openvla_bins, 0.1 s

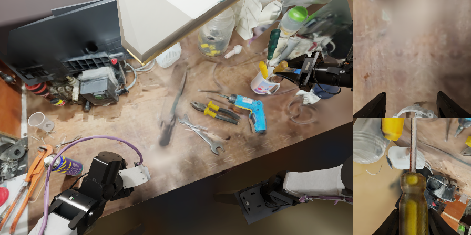R 331 -153 557, -64 -30 71, -31 94 12, 26. L -166 184 593, 13 0 99, 32 95 -4, 48. Camera 700, 0 -41 -91

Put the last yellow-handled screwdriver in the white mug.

128 128 128 128 128 128 0 128 128 128 128 128 128 137
